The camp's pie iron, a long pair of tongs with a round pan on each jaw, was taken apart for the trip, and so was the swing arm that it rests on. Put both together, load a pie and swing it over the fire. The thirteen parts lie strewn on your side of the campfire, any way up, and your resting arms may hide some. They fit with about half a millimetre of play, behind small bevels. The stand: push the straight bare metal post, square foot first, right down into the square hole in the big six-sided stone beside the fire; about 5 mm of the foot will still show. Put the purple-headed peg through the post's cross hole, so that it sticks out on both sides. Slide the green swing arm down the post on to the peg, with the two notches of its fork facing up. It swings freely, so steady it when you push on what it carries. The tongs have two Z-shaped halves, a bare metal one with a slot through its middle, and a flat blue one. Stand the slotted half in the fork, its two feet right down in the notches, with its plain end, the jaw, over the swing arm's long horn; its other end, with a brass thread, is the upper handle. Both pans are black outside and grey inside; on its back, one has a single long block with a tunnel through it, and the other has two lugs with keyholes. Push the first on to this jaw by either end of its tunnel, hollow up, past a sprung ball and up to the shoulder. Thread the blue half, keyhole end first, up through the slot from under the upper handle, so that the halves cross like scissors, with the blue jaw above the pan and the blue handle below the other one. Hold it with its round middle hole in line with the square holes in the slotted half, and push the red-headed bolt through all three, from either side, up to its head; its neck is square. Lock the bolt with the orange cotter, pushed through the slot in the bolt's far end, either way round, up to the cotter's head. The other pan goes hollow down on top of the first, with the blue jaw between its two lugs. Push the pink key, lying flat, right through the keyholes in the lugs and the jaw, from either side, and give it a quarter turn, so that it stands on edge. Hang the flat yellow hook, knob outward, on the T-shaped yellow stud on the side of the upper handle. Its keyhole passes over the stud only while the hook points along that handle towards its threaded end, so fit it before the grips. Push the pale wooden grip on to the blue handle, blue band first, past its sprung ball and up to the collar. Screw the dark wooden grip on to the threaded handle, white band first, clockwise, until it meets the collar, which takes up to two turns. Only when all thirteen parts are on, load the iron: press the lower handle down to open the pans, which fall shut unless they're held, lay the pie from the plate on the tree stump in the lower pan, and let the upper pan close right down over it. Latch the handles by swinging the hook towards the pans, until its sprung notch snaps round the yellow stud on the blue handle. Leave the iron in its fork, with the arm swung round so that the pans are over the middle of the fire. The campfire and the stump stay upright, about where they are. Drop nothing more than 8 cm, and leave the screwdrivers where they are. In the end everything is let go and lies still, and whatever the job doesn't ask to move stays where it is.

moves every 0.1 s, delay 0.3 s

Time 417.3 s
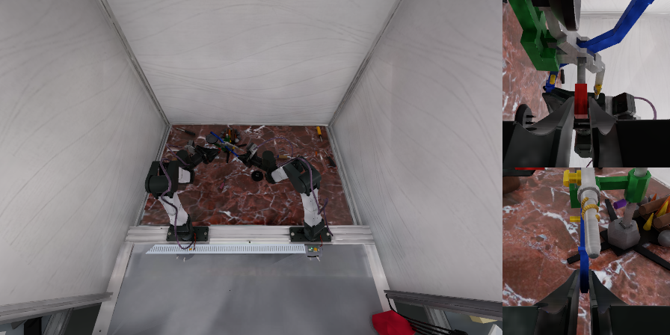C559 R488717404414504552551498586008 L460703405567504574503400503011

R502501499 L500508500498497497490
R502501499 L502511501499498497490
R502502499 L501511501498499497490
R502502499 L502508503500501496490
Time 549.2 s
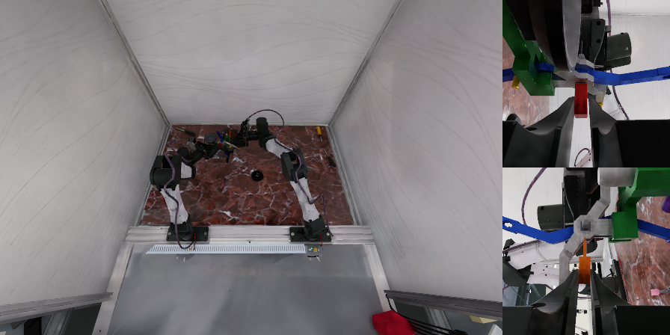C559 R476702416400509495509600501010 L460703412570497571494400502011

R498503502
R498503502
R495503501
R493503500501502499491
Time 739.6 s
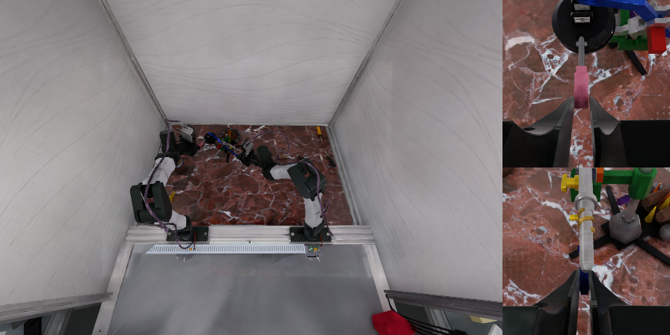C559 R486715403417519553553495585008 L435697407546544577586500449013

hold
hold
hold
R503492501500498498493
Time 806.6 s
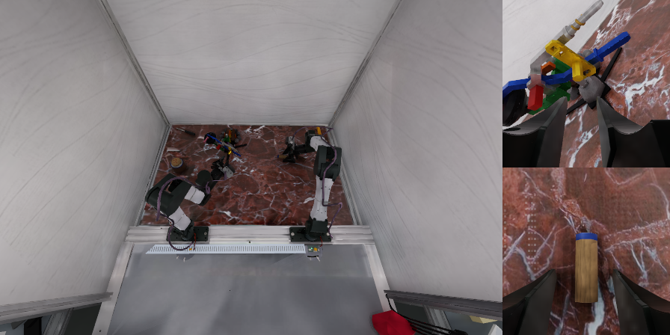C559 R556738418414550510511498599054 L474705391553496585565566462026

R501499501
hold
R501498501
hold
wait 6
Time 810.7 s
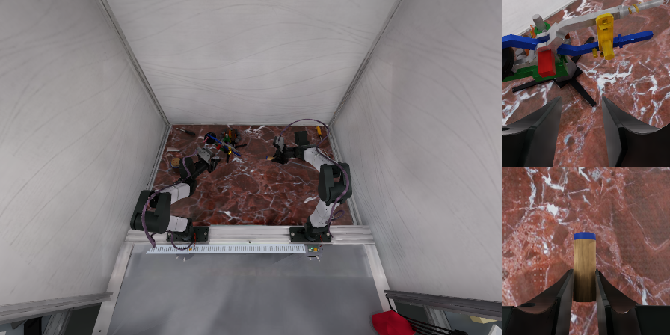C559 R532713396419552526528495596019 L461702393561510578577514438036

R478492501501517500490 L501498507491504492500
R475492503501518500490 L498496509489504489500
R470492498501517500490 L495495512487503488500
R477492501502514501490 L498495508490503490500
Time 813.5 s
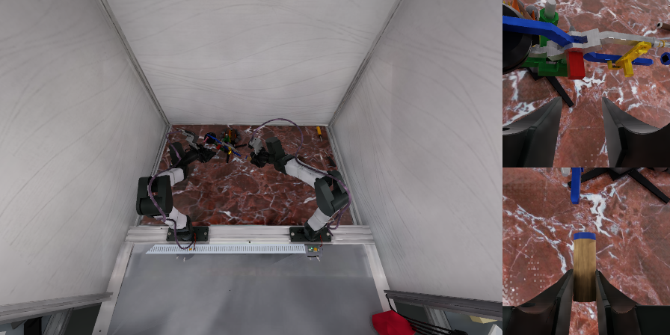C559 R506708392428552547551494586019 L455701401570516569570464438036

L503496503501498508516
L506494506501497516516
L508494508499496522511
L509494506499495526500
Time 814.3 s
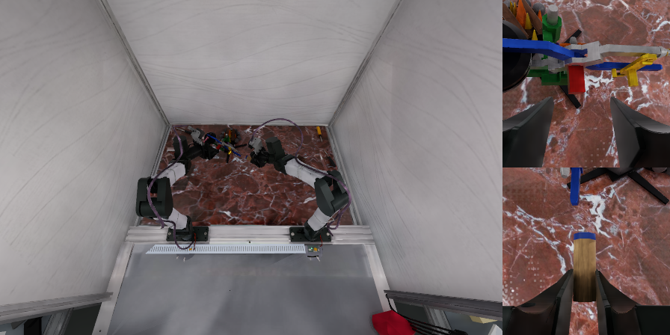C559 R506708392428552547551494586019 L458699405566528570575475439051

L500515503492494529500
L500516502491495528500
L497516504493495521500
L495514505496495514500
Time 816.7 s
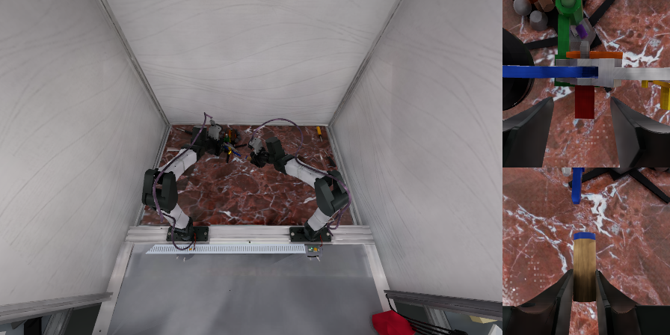C559 R506708392428552546551495586020 L461706411540560569586502448051

L500500499499500499460
L500500499499500499460
L500500499499500499460
L499500500499499500484
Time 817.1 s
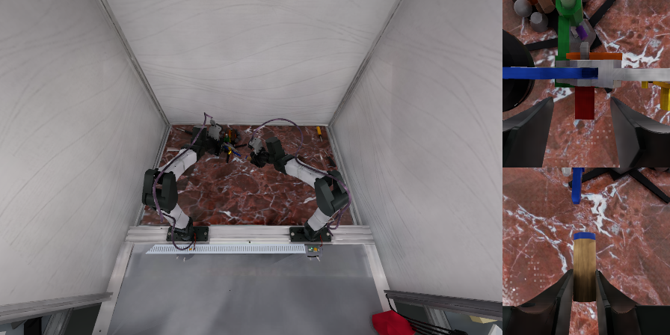C559 R506708392428552546551495586020 L461705411540560569585503448046

L499500500499499500484
L499500500500499500484
hold
hold
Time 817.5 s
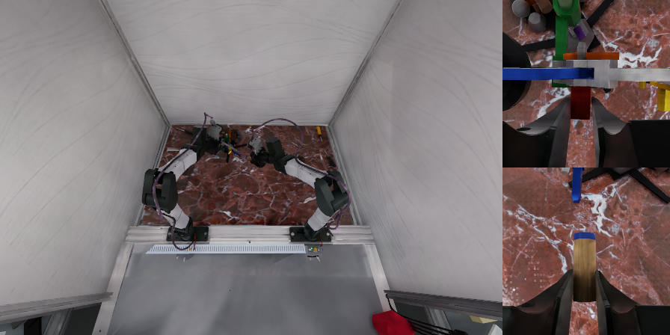C559 R506708392428552546551495586019 L462705411541560569585502448016

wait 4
L500502498496500502490
L500504496491501505490
L501501500490501506490
L502499503491500506490
L501500503494501505490
L500501501497501503490
hold
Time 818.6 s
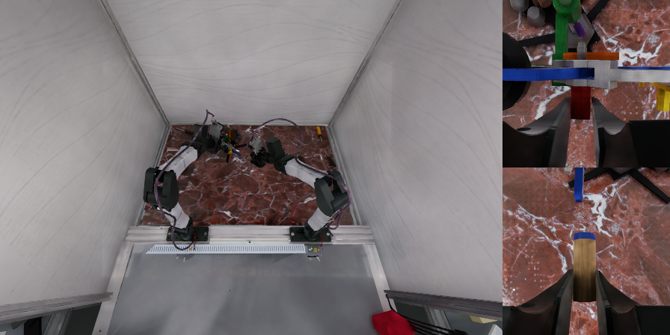C559 R506708392428552546551495586019 L462705411539565565586501448016

hold
hold
hold
hold
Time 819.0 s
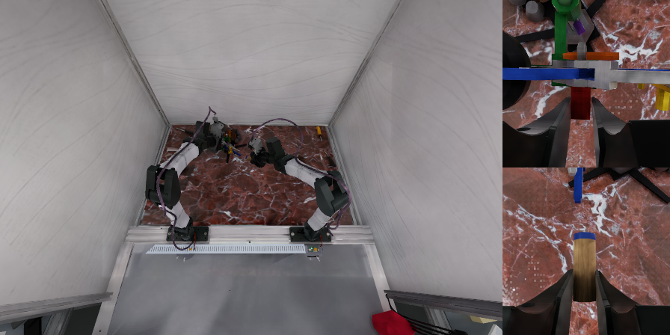C559 R506708392428552546551495586019 L462705411537569563586501449017

R496500501
R492500502500501500490
R489500503
R490499505
R491499508500504500490
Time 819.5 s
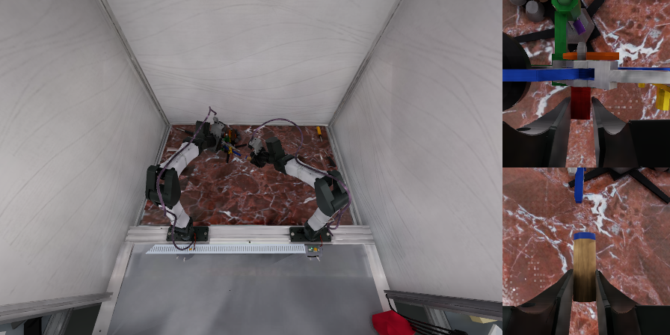C559 R506708392428552546551495586019 L462705411537569563585502448017

R491497510500505501490
R489495511501505501490
R488494512501505501490
R491494512501505501490
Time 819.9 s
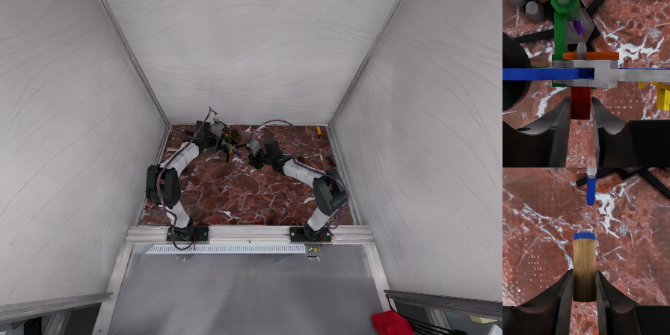C559 R503710390428553544550495587019 L462705412537569562585503447017

R494493512501504502490
R496493511501504502490
R497493510502503502490
R497493510502503502490
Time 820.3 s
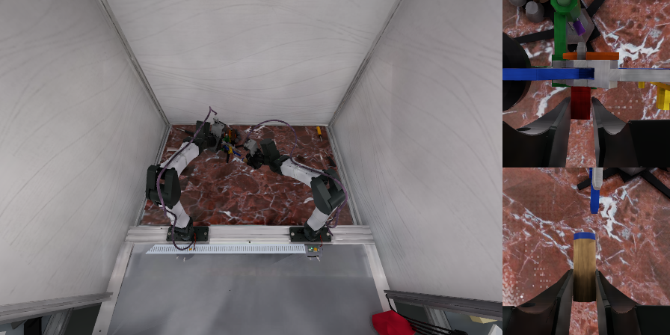C559 R501710390429554545551495586019 L462705412537569562585503447017

R497493510502503502490
R497493510502503502490
R497494508502502501490
R499496505
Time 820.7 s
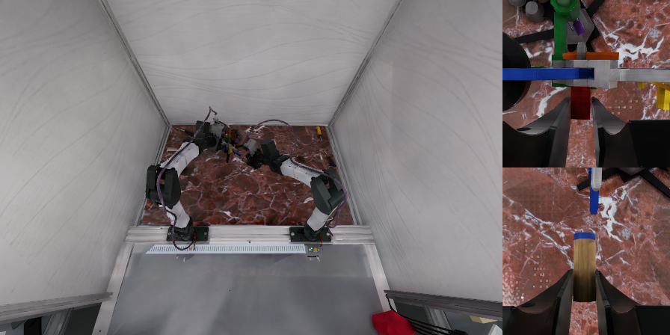C559 R501710391429554546552496586019 L462705411537569562585502447016

R500498502
hold
hold
hold
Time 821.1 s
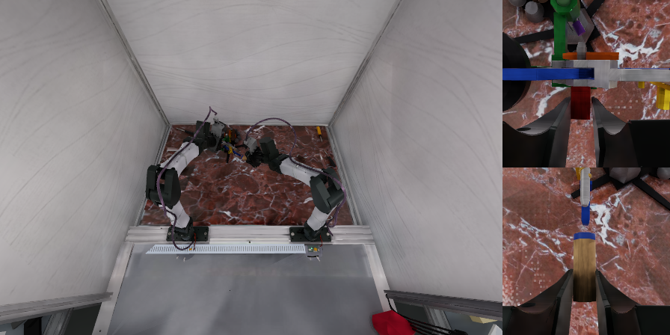C559 R500708393430552548554495584019 L462705411537569562585502447016

R498501501499501501490
R496502502
R494502504
R492501504
R494502501499501500490
R496504498497500498490
R498504497497500498490
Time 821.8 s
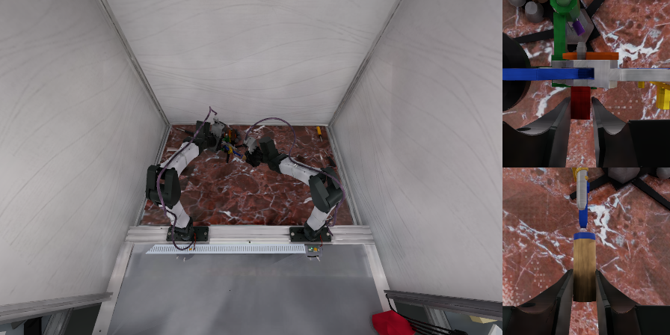C559 R499709394430553548555496584019 L462705411537569562585502447016

R499503497497500498490
R501504496497500498490
R501502495
R501499495498500499490
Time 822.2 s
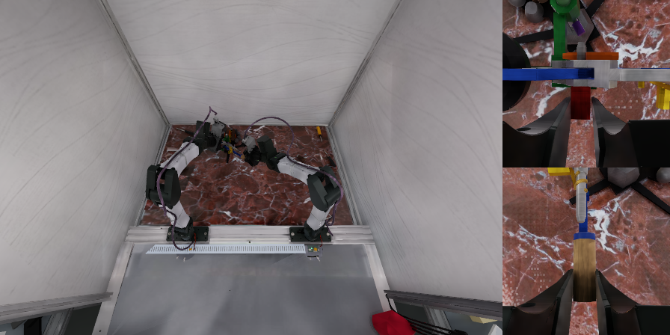C559 R498708395430552549555496583019 L462705412537569562585502447016

R501496495
R501495494499500500490
R501493494
R501491495
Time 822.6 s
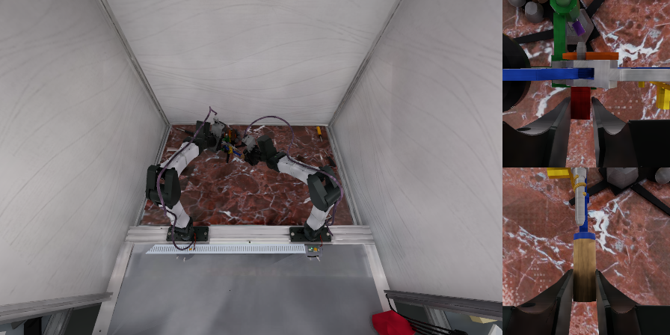C559 R498708395430553549555496583019 L462705412537569562585502447016

R500489495
R500492495
R500496495499499499490
R500500495
R500501496
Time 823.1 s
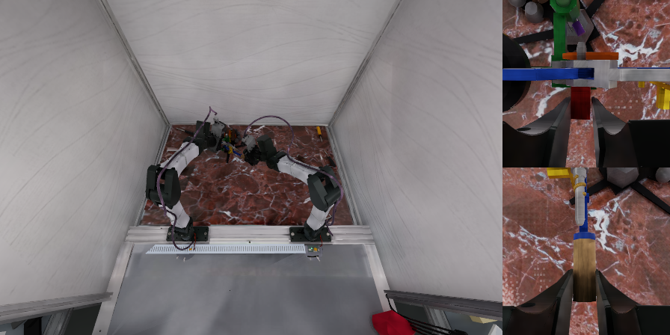C559 R498708395431553548555497583020 L462705412537569562585502447016

R498500498
R496499500501499500490
R494498502502499501490
R493500502
R491501504
R493500503
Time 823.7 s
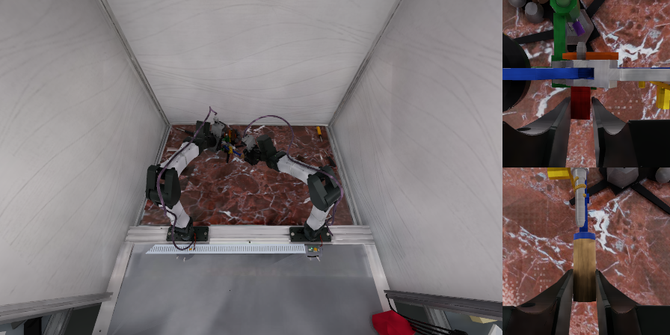C559 R498708395431553548555497583020 L462705412537569562585502447016

R492500504
R493501503
R493501503
R495502501
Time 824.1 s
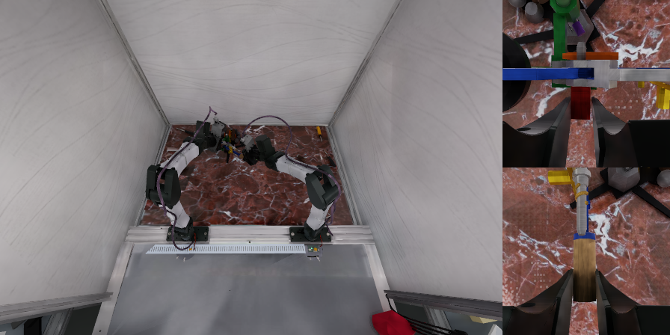C559 R496709396430553548555496583020 L462705412537569562585502447016

R497501500
hold
hold
hold
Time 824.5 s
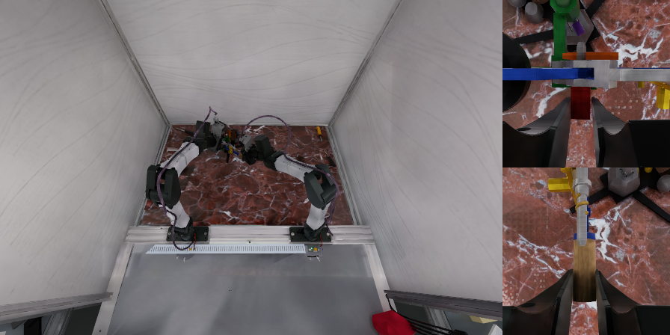C559 R494709397430552549555496584020 L462705412537569562585502447016

hold
hold
hold
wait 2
R497501500499499501490
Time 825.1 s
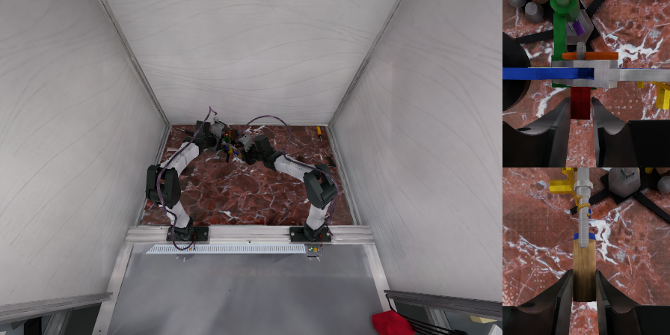C559 R494709397430552549555496584020 L462705412537569562585502447016

R494501500498498502490
R491500500498497502490
R491500500498497503490
R491500500498498503490
R492500499498498503490
R492500500498498503490
R491501500499498503490
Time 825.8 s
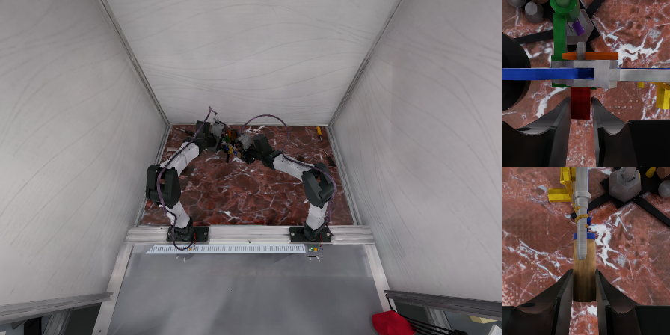C559 R492709398429551548555497584020 L462705412537569562585502447016

R491500501499497502490
R490500501499497502490
R492500500499498502490
R494499498
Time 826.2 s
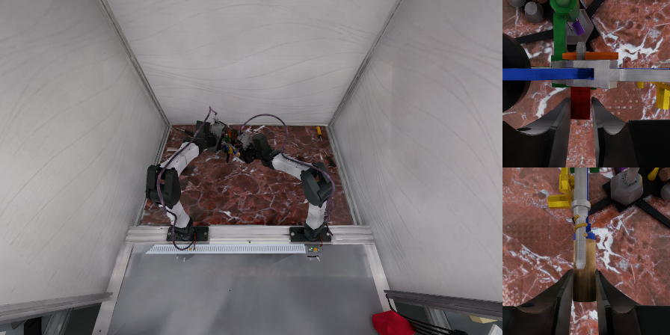C559 R491709399428551548555499584020 L462705412537569562585502447016

R497499500500499501490
R498499502501500500490
R498499502
R498499502
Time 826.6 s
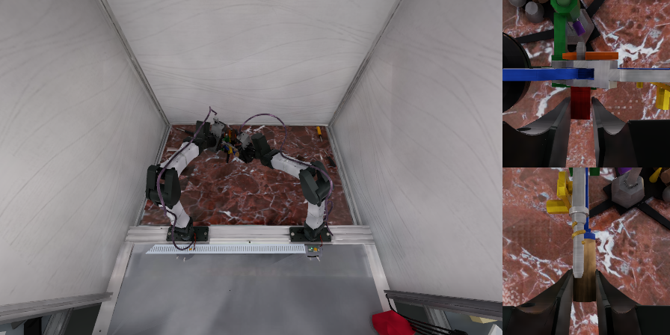C559 R490710400428551547555500584020 L462705412537569562585502447016

R498499501
R497499501
R498499501
R498499501
R498499501
R498499501
R502503497499500499516
R505506493498500498516
R507509491497500497515
R508510490496500497500
R509510491496500497500
R510510491496500497500
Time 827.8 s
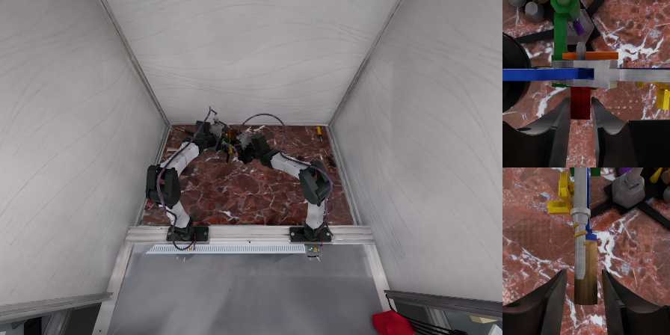C559 R489710400428551547555500584034 L462705412537569562585502447016

R506505496498500499500
R502501501500500500500
R502500501
R502501501
R503500501
R503499500
R503499500
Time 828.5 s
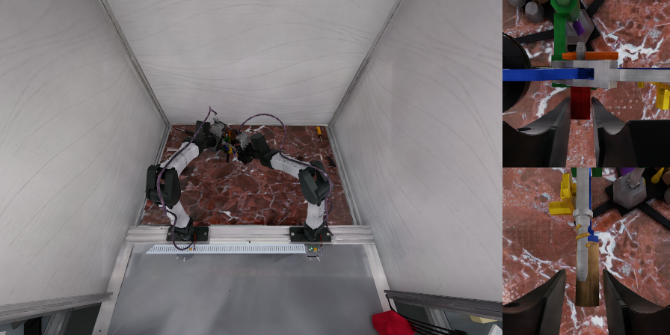C559 R489710400428551547555500584034 L462705412537569562585502447016

R503499500
R503499500
R503500500
R503500500
R503500500
R503500500
R503500500
R502500499
R502500499
R501500498
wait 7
R501498500
R501497500
R500497500
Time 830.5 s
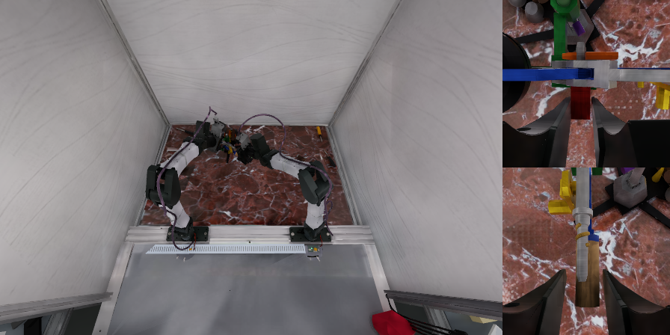C559 R489710400428551547555500584034 L462705412537569562585502447016

R512496491499499499500
R525495483498498498500
R526496481497498497500
R531493486499498499520
R533494491499498500519
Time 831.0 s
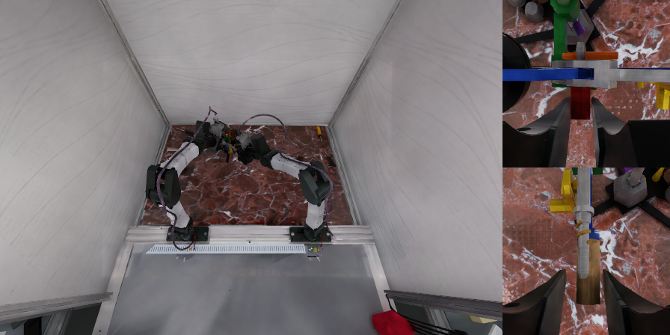C559 R490710398428552547554500584034 L462705412537569562585502447016

R541501494500498502514
R544500500502498503500
R534499502503498504500
R530499505505497505500
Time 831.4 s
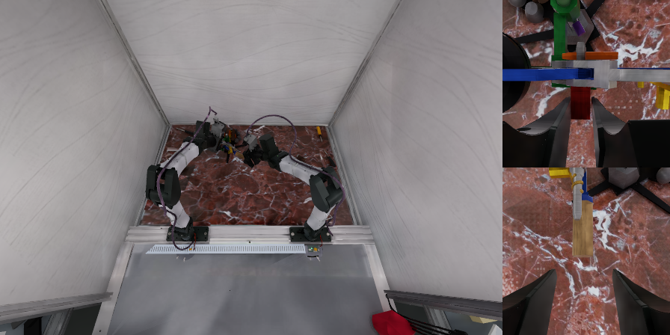C559 R501706394429552547555499584053 L462705412537569562585502447016

R529501506505496505500
R535504506505496505500
R539505508505496505500
R539504508505496505500
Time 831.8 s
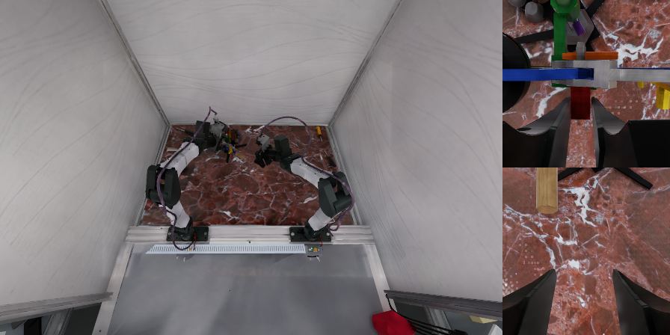C559 R515707395429550550557500582054 L462705412537569562585502447016

R536503507505495506500
R535505506505494505500
R534509505504494505500
R534511505503494505500
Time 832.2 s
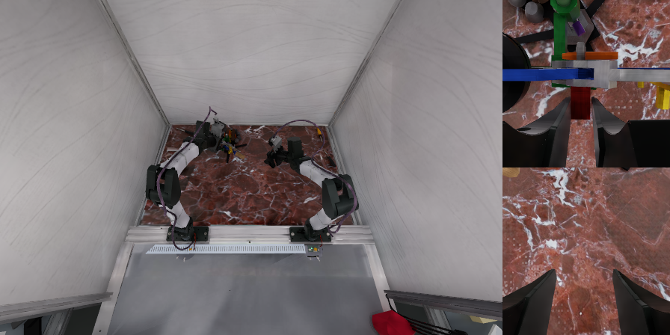C559 R530710398429547552559500581054 L462705412537569562585502447016

R522510502502494504500
R522509504501494505500
R525510505501494505500
R533511508501494505500
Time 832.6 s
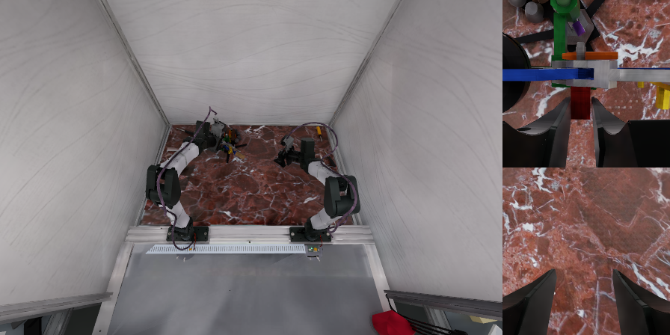C559 R543710400428542555560499580054 L462705412537569562585502447016

R526510508500496504500
R525509507500495505500
R525507506501494505500
R533509507500494506500
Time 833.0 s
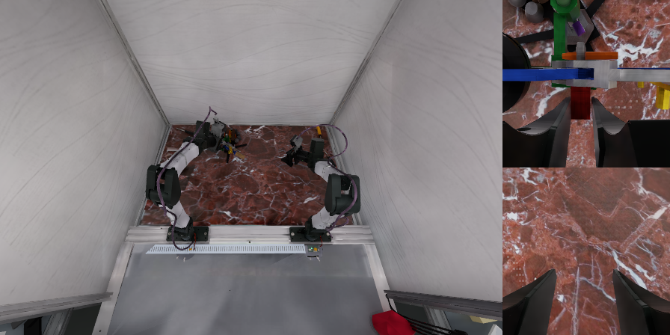C559 R554711402427538556560498580054 L462705412537569562585502447016

R527510505499496505500
R526511504499495506500
R525512502499494506500
R533512505500494507500
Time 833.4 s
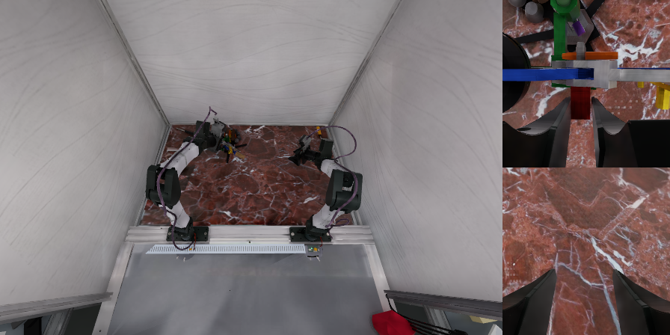C559 R565712405426535558561497579054 L462705412537569562585502447016

R527512503499496506500
R526513502499496507500
R523513501499495508500
R527513504499495509500
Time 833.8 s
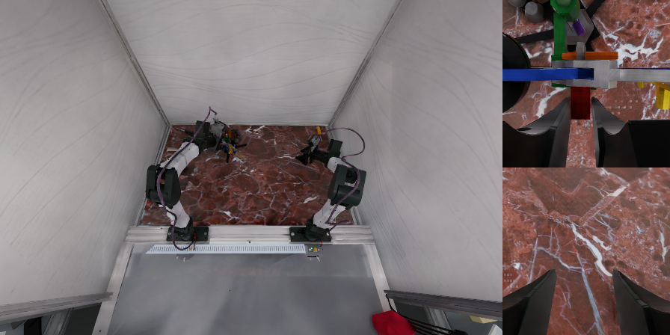C559 R576714407426532559561496579054 L462705412537569562585502447016

R522513502498496508500
R516515500498496508500
R508515499498495508500
R507516501499495508500
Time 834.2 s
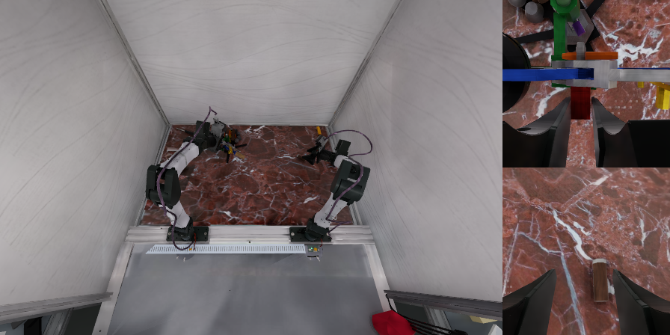C559 R586716410426530560561495579054 L462705412537569562585502447016

R506516501498496508500
R503516500498497508500
R498514501498497507500
R494514502498497506500
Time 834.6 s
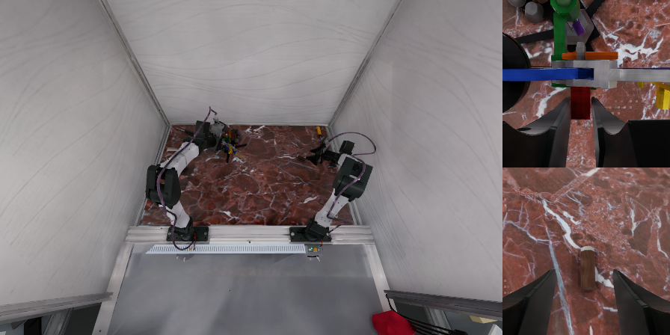C559 R591718411424528559560495580054 L462705412537569562585502447016

R493514503498497506500
R493515504498498505500
R493517503497498506500
R492516501496498506500
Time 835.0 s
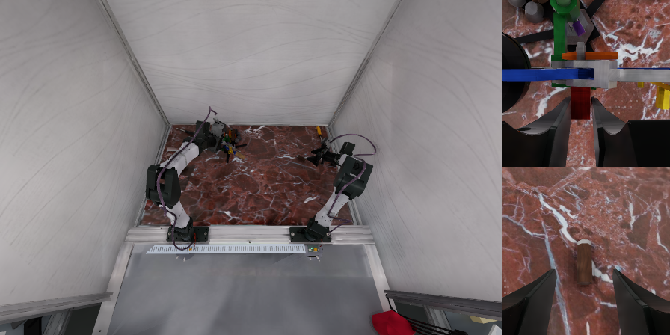C559 R592721411424528559561495579054 L462705412537569562585502447016

R491517498495498506500
R490516497495498506500
R490516496495497506500
R490516496494497506500
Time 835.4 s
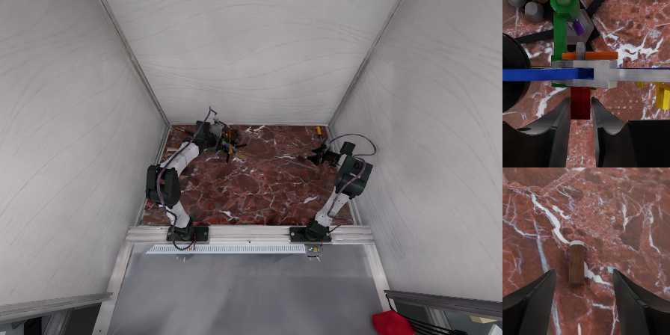C559 R593721413425527560561493579054 L462705412537569562585502447016

R490515496494497506500
R491513496495497506500
R493506497497498505500
R496499498499499503500
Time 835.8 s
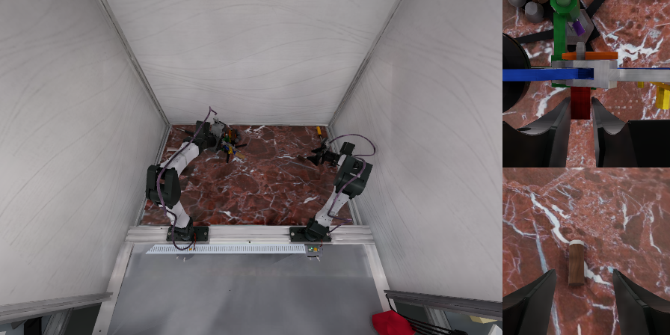C559 R593723413425527560561494579054 L462705412537569562585502447016

R498496500
R499497500
R499497500
R500498500
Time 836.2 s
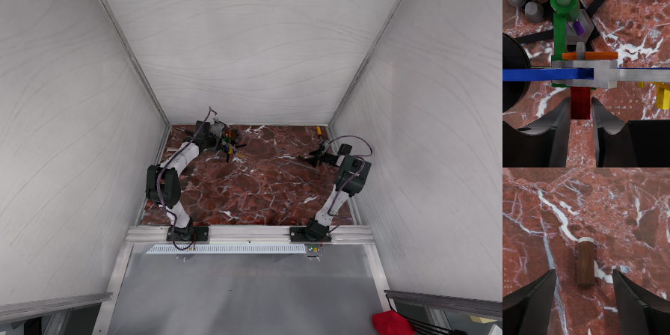C559 R591726412423526558560499580054 L462705412537569562585502447016

hold
R501498501
R501498501
R501498501
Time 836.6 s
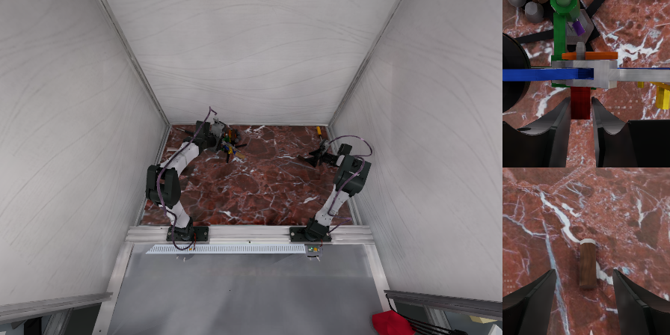C559 R591726412422526558560501580054 L462705412537569562585502447016

hold
R501498501
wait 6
R498505503
R496512506
R494519508501499499500
R493526507
R495528504
R497530502496501501500
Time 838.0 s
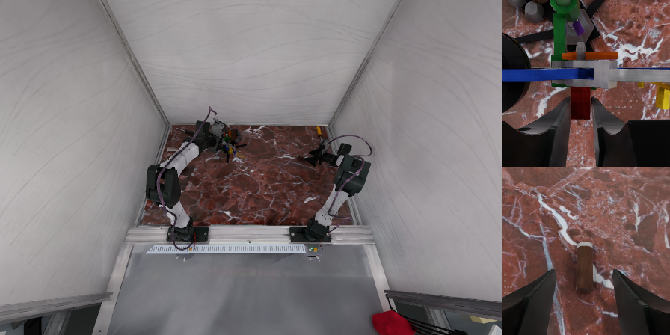C559 R590725413422525558559498581054 L462705412537569562585502447016

R497528501495502501500
R498524500496502501500
R497526500495502501500
R498527500495502500500
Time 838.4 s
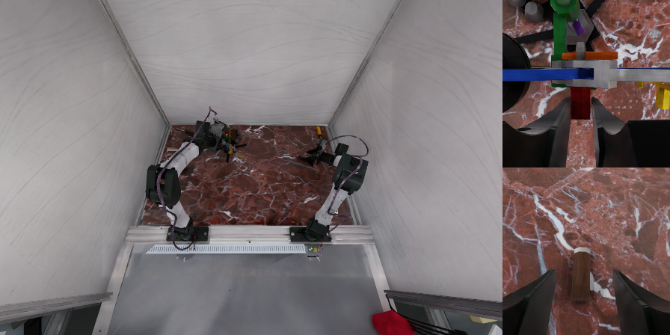C559 R588728415422524557558495581054 L462705412537569562585502447016

R498527500495502500500
R498528499495502500500
R498528499495502500500
R498528499494502500500
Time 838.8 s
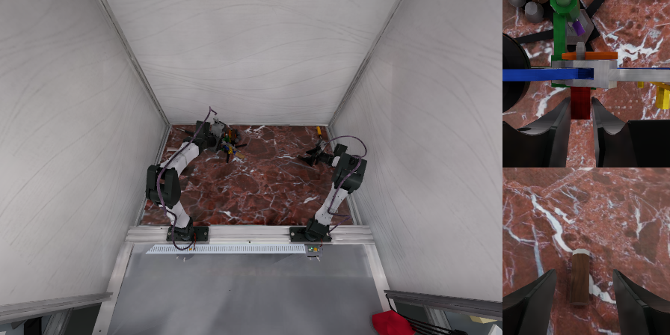C559 R588729416421523557558495581054 L462705412537569562585502447016

R499526499494502500500
R499523498494502501500
R500521498495502501500
R501520498495502500500
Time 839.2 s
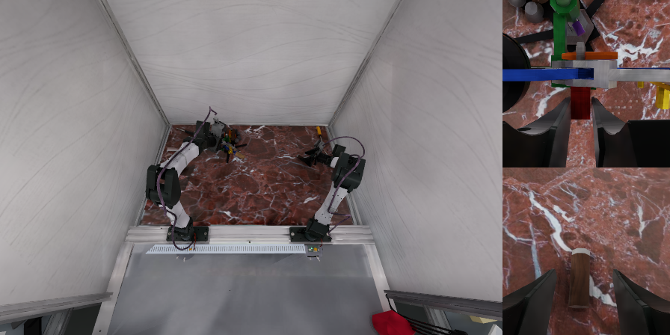C559 R587732417421523557558495581054 L462705412537569562585502447016

R501520497495502500500
R501520496494502500500
R500518496495501500500
R500512497496501500500
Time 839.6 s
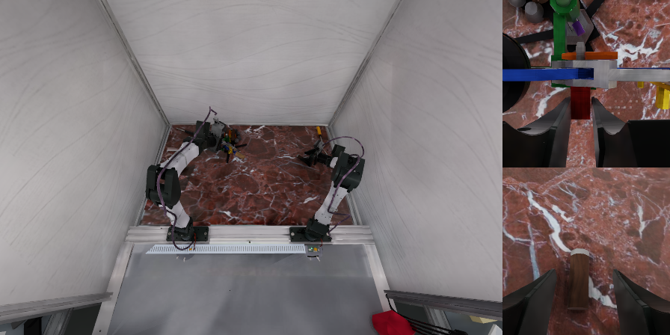C559 R587732417421523557558495581054 L462705412537569562585502447016

R500505498
hold
hold
hold
